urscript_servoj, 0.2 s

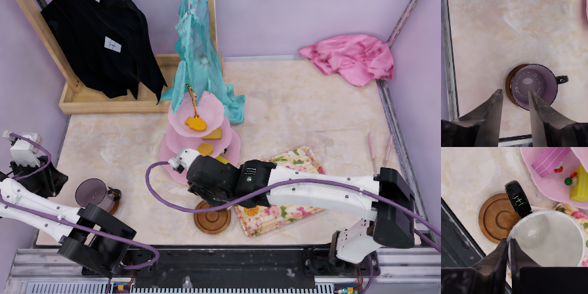R joints 74 87 72 -38 13 12, 138 46 161, 37 50 -78, 83 -56 4, 5. L joints 68 62 61 -73 52 64, 175 432 206, 79 -13 -60, -11 -99 8, 29. Camera -180 -23 954, 50 4 -86, 1 -100 -5
servoj([1.2847, 1.5193, 1.2571, -0.6690, 0.2300, 0.2105]) # right
rq_move(240) # right
servoj([1.1832, 1.0886, 1.0671, -1.2680, 0.8991, 1.1134]) # left
rq_move(170) # left

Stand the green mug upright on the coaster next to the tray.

servoj([1.3871, 1.5972, 1.2736, -0.6086, 0.3039, 0.3122]) # right
rq_move(255) # right
rq_move(169) # left
